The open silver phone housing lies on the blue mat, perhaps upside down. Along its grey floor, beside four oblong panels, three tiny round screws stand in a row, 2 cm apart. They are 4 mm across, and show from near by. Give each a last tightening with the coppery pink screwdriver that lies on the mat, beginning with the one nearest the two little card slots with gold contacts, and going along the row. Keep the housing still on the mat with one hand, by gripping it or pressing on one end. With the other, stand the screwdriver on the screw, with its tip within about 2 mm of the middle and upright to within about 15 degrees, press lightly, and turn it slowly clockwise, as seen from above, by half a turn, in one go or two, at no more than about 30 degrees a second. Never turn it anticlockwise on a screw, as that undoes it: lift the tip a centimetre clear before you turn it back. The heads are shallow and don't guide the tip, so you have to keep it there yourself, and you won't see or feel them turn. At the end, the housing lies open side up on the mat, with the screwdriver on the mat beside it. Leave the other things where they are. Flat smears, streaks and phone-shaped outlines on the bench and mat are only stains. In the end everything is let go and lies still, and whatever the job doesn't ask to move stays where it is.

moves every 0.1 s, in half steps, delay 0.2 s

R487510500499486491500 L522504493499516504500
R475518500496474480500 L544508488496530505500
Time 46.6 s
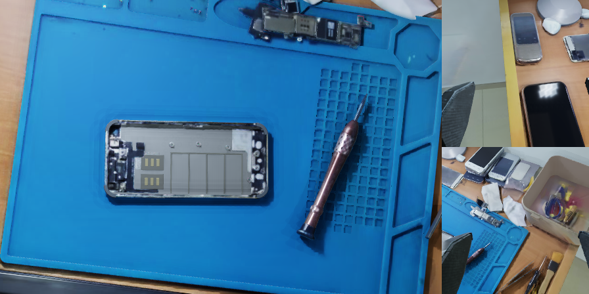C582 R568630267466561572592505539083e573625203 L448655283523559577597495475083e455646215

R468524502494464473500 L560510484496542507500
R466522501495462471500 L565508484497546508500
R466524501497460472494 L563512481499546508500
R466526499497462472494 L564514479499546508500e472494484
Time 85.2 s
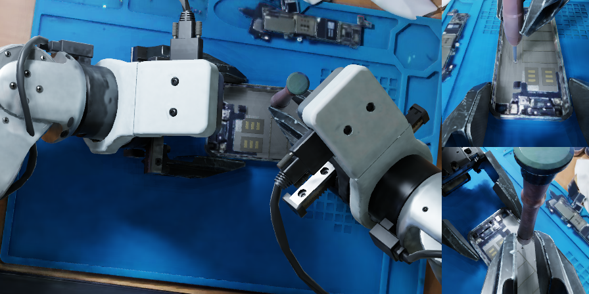C582 R528668267448564557573499568011e578617209 L524678263588547494494499400057e461644225

R503502497498528499490
R503502497498528499490
R503502497498528499490
R501502496498528499490
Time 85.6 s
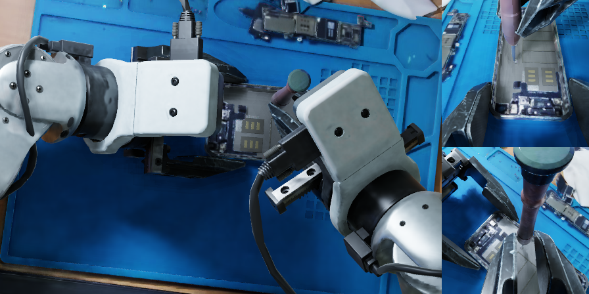C582 R528668267459564565584499554011e576620207 L524678263588547494494499400057e461644225

R502502494498528499490
R502502494498528499490
R502502494498528499490
R501502496498528499490
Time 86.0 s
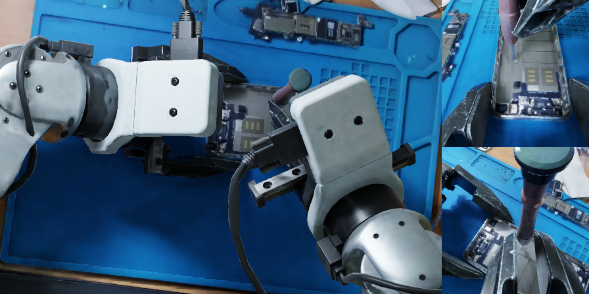C582 R529668267471564571592499539011e574624205 L524678263588547494494499400057e461644225

R500502494498526499490
R498502493497526501490e470530483
R498502493497526501490e468532483
R500502494498526499490
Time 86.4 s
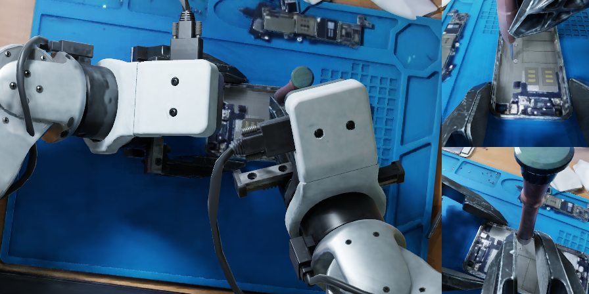C582 R529668268484564575598499522011e570628204 L524678263588547494494499400057e461644225

R502502494499526497490
R500502494498526499490
R500502494498516499490
R498502493498506499490
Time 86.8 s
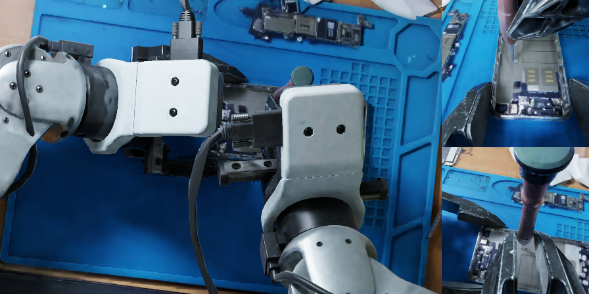C582 R529668268496564576600499505011e565633202 L524678263588547494494499400057e461644225

R498502493
R498502493
R497502495
R497502495
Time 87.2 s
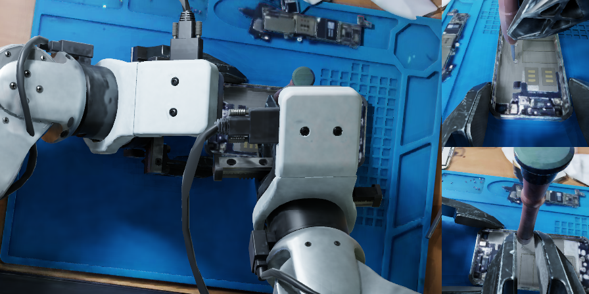C582 R529668267500565576600499501011e563635202 L524678263588547494494499400057e461644225

R497502495
R497502495
R497500497
hold
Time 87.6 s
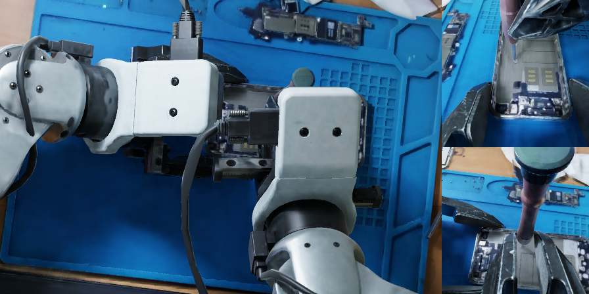C582 R529668267500565576600499500011e563635201 L524678263588547494494499400057e461644225

hold
hold
R499492502
R502484507
R500474506
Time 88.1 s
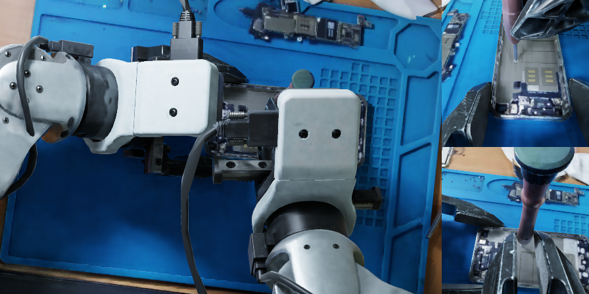C582 R529668267500565576600499501011e563635201 L524678263588547494494499400057e461644225

R503464510
R502466511506486502490
R504476512506470502490
R504484512506460502490
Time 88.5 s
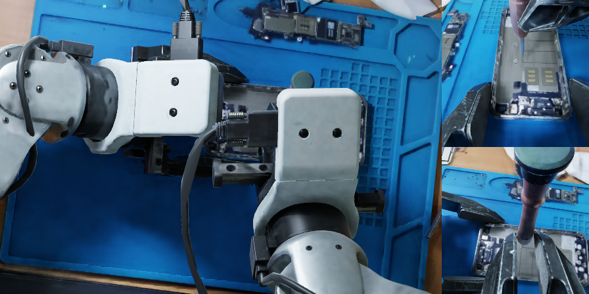C582 R529666266499567574600498504011e565633202 L524678263588547494494499400057e461644225

R500484513506458506490
R499484515506458506490
R505484516507458504490
R504484518509458503490
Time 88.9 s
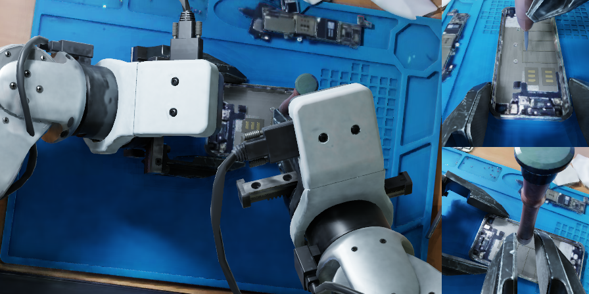C582 R529666265481568571596499527011e572626203 L524678263588547494494499400057e461644225

R506484519509458503490
R506484519509458503490
R506482519510456501490
R505480523510456501490
